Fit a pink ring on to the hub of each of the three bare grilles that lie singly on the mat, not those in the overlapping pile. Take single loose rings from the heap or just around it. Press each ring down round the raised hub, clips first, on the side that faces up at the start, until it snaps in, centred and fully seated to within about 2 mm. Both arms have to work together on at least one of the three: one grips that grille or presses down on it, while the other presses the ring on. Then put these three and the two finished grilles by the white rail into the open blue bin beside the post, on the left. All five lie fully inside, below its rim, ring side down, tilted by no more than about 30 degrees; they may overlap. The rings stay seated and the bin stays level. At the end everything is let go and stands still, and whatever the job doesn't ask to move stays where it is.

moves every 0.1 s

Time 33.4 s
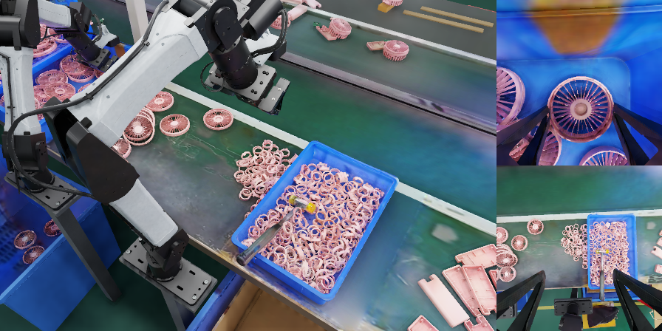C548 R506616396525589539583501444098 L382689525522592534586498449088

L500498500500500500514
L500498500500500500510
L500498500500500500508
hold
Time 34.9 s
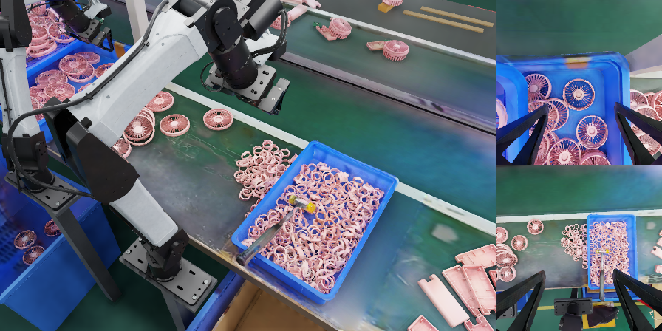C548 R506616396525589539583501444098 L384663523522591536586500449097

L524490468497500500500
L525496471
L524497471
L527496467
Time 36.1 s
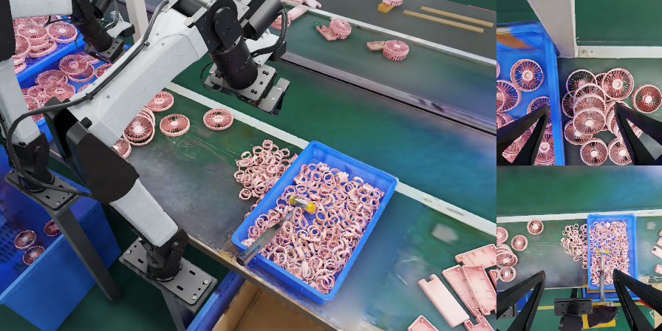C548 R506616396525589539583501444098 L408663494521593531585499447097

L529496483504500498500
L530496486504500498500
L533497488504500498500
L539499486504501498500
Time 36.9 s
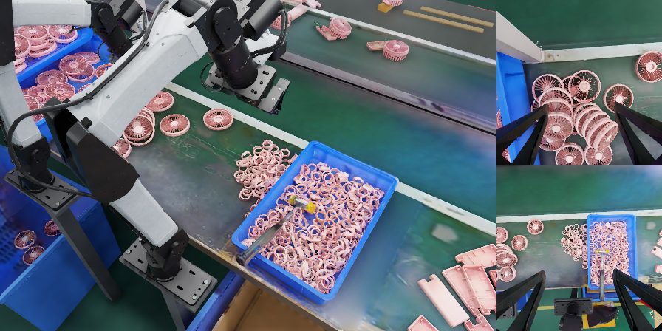C548 R506616396525589539583501444098 L428664483524592530580499440097

L536504494
L538503496503501498500
L540500498503501498500
L546500497504502498500
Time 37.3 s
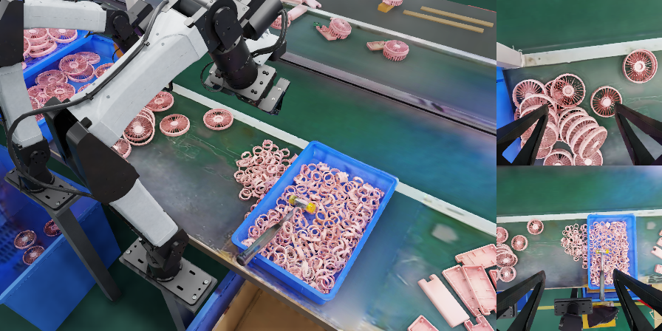C548 R506616396525589539583501444098 L439666479524593528578499437097

L540500497503502498500
L539501495503502498500
L540501495503502498500
L546502494503503498500
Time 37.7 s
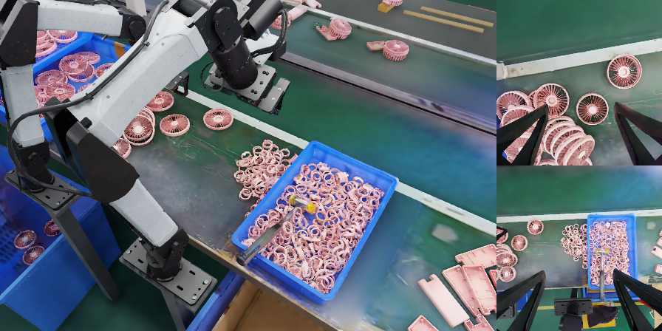C548 R506616396525589539583501444098 L450668476526593528574499433097

L538502494503502498500
L539503492502502498500
L540503493502502498500
L546503493503503498500
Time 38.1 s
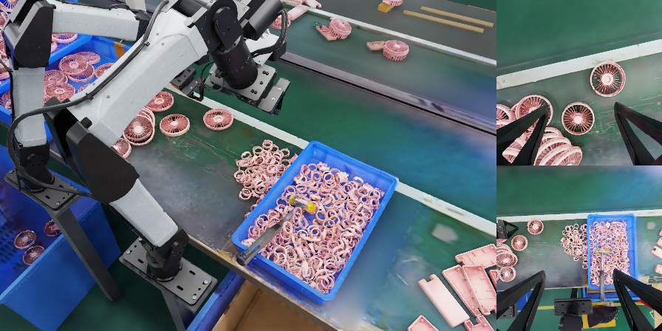C548 R506616396525589539583501444098 L462669473528592527571499430097

L536504492502502499500
L532510491501502499500
L528514493501501499500
L527516495502501499500
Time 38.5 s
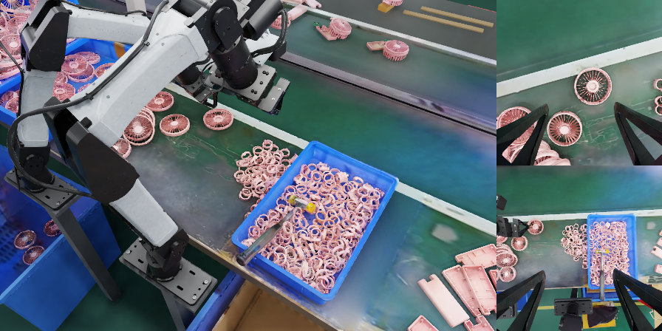C548 R506616396525589539583501444098 L470672469529592525568499427097

L525515497
L521512498503500498500
L518509501503500497500
L514508503503499497500
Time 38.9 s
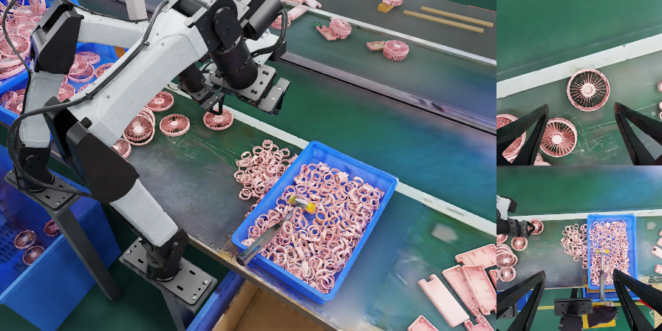C548 R506616396525589539583501444098 L474677468529593525567499426097

L512510503503499498500
L510512502
L509513501
L508514499
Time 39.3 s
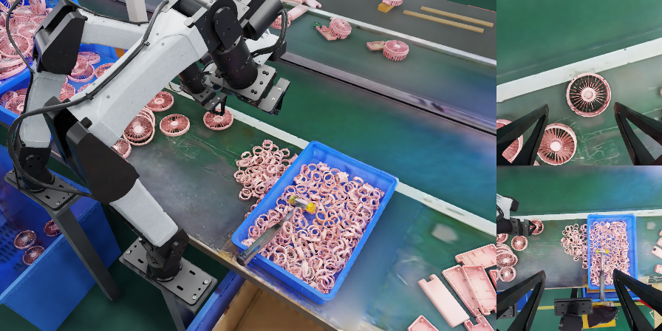C548 R506616396525589539583501444098 L475678469529592526567499426097

L507514498
L506513498
L504512498
L504510498
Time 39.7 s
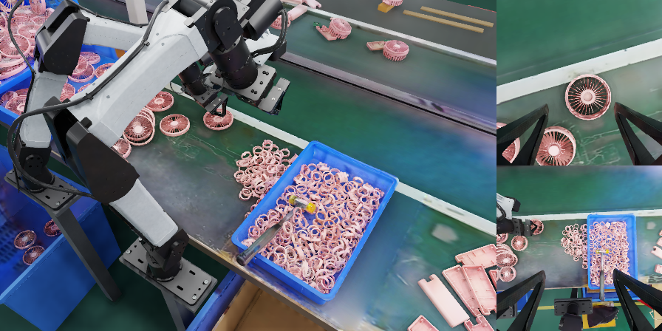C548 R506616396525589539583501444098 L476680469530592526567499426097

L504509497
L504509497
L503509498
L503509498
L503509498
L503509497
L503509497
L503508497
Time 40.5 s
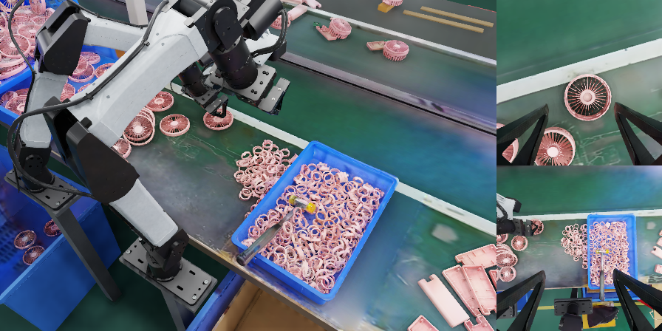C548 R506616396525589539583501444098 L476680469530592527567499426097

L503507498
L502506499
L502506499
L502506499
L502506499
L502506498
L502506499
L502506498
L502504498
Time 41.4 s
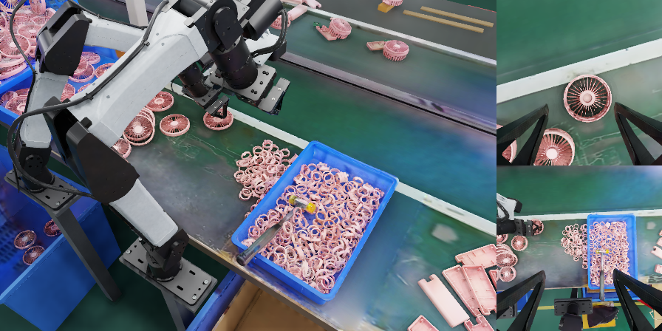C548 R506616396525589539583501444098 L476681469530592527568500426097

L502504498
L501504498
L501504499
L501504499
L501503499
L501503499
L505508497
L509513496
L510517495
L510517496
L508510498
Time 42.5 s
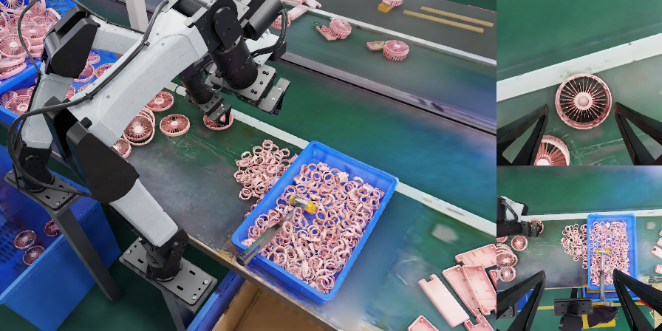C548 R506616396525589539583501444098 L478686467529592526567500426097

L506507500
L504507501
L503509500
L502512499
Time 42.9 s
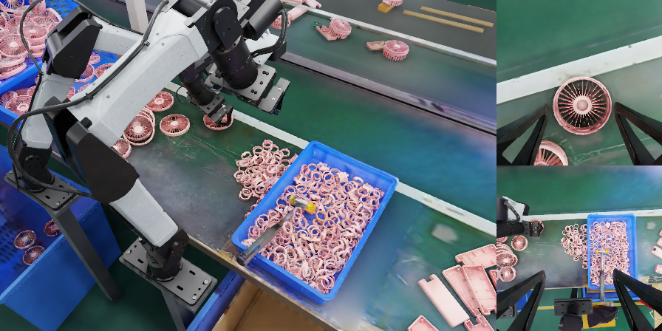C548 R506616396525589539583501444098 L479687468530592527567500426097

L501513499
L501512499
L502509499
L502506499
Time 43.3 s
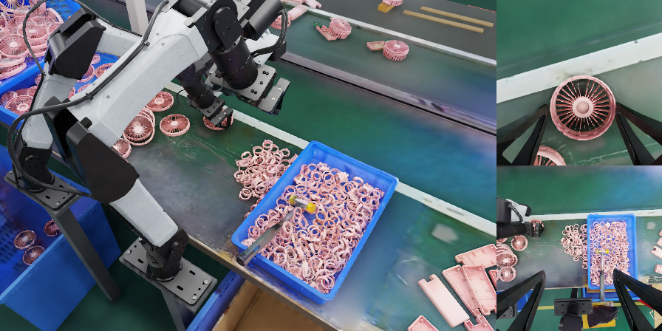C548 R506616396525589539583501444098 L479690468529592527567500426097

L502504499
L502503499
L501504499
L501504499
L501504499
L501504499
L501504498
L501504499
L501504498
L500504499
L501504499
L501504498
L501504498
L500504499
L500504499
L501504499
L501504498
L501504498
L501504498
L501504498
L500504498
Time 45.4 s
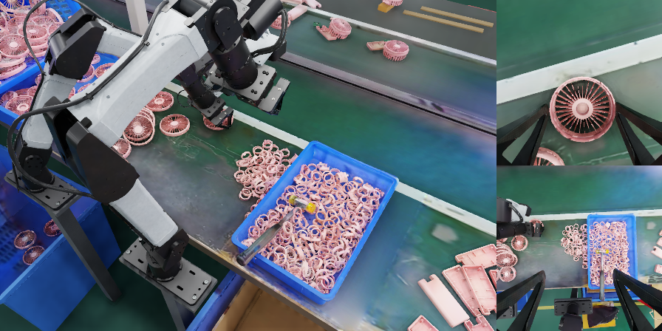C548 R506616396525589539583501444098 L479690468530591527568500426097

L500504499
L500503499
hold
hold
hold
